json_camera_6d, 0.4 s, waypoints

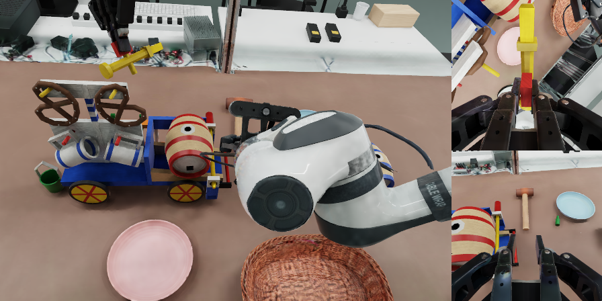R 57 -23 665, 0 -22 97, 99 10 2, 29. L -191 -193 545, 14 94 31, 74 11 -66, 12. Camera 745, 10 -66 -75
{"right": {"position": [0.057, -0.023, 0.665], "rotation": [0.102, -0.970, -0.221, 0.995, 0.100, 0.023], "gripper": 0.029}, "left": {"position": [-0.191, -0.193, 0.545], "rotation": [0.659, -0.325, 0.678, 0.739, 0.111, -0.665], "gripper": 0.012}}

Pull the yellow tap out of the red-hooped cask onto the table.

{"right": {"position": [-0.007, 0.013, 0.664], "rotation": [-0.021, -0.954, -0.300, 0.997, 0.003, -0.080], "gripper": 0.029}, "left": {"position": [-0.246, -0.224, 0.579], "rotation": [0.745, -0.385, 0.545, 0.609, 0.058, -0.791], "gripper": 0.000}}
